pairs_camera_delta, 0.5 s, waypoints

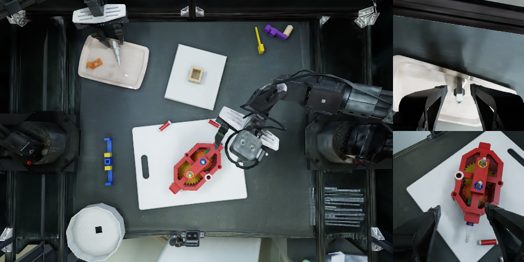R 84 57 536, -39 66 64, -85 -52 3, 59. L -272 -292 680, 5 33 94, 99 -15 0, 34. Camera 701, 1 -3 -100

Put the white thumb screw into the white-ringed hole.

R: position x=+1 y=-1 z=-3 rotation rx=-0.3 ry=-0.3 rz=+0.3 grip=+1 | L: position x=+0 y=+0 z=+1 rotation rx=-0.7 ry=-0.1 rz=-0.1 grip=-34
